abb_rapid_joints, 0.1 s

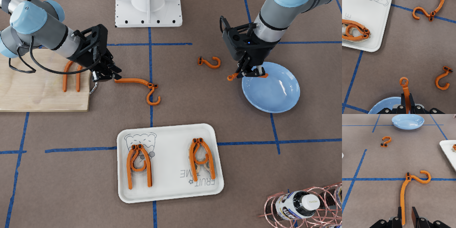R joints 29 -70 90 -30 117 -5, 364 -113 61, 0 59 -81, 100 -3 -2, 23. L joints -39 -109 -112 -95 -117 11, 421 264 136, 2 -9 -100, -97 -26 1, 10. Camera 857 -12 814, -41 8 -91, 7 100 6
T_ROB_R: MoveAbsJ [28.9,-70.1,90.3,-30.5,116.5,-4.8], vmax, fine, tool0;
T_ROB_R: g_MoveTo 23.3;
T_ROB_L: MoveAbsJ [-39.1,-108.6,-111.8,-94.9,-117.3,11.2], vmax, fine, tool0;
T_ROB_L: g_MoveTo 10.4;

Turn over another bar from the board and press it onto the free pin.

T_ROB_R: MoveAbsJ [28.4,-70.1,90.5,-32.1,116.3,-7.6], vmax, fine, tool0;
T_ROB_R: g_MoveTo 23.7;
T_ROB_L: MoveAbsJ [-39.0,-110.1,-111.4,-87.9,-115.7,9.2], vmax, fine, tool0;
T_ROB_L: g_MoveTo 0.3;
